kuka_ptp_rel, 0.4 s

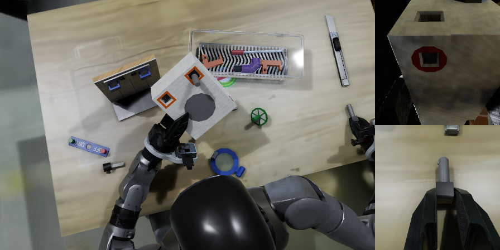R joints 46 -37 -36 24 50 -6 49, 52 -436 14, 81 -16 -56, -22 -97 -5, 15. L joints -20 29 -37 -15 88 -7 30, 243 -48 184, 37 -80 47, 62 -16 -77, 60. Camera 100 19 931, 15 -8 -99, -46 -89 0

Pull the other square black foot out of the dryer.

R: PTP_REL {A1 -2.04, A2 0.09, A3 1.03, A4 2.92, A5 -0.88, A6 -1.66, A7 0.55}
R: GRIP(0.0)
L: GRIP(18.7)
